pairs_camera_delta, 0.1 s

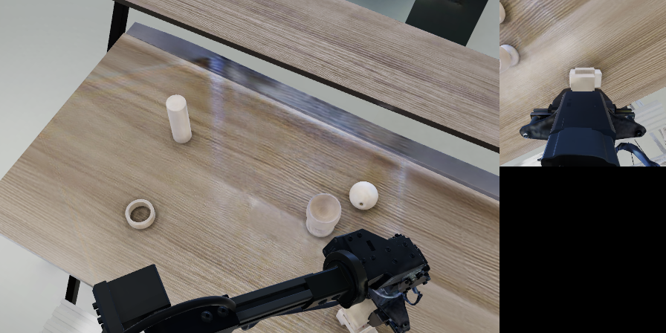R 146 166 707, 0 48 88, 50 76 -42, 29. Camera 810, 0 -48 -88

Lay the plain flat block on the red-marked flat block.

position x=+1 y=+1 z=-1 rotation rx=+0.8 ry=+0.3 rz=+0.2 grip=-10
